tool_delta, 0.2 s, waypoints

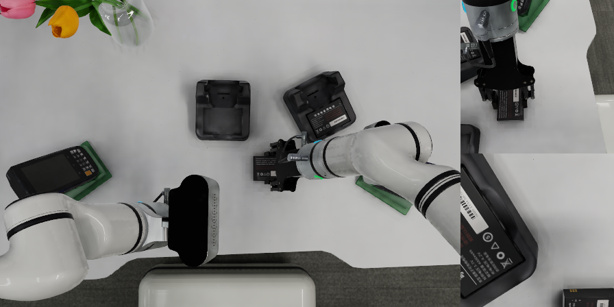R 80 857 61, -36 93 -1, 0 -1 -100, 46. L -32 724 -29, 42 91 1, 0 1 -100, 60. Camera 878, 0 99 10, 100 0 0

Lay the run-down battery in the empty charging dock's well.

R496498486501500500454 L500500500500500500501
